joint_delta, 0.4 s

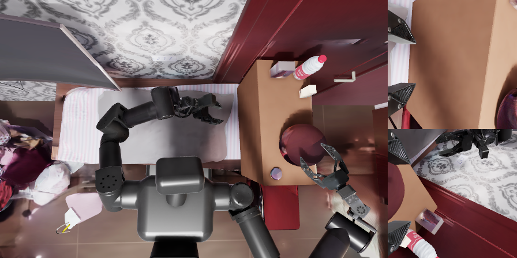R joints 104 -23 -92 -114 -75 -29 70, 179 -508 700, 80 46 -39, 59 -71 38, 85. L joints -56 16 -55 -113 55 70 -17, 347 -197 451, -5 -78 -63, -99 -5 14, 63. Camera 148 -11 1607, 11 -5 -99, 3 -100 5

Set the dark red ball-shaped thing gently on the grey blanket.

R508449462615524515574499 L450488456491513466505499
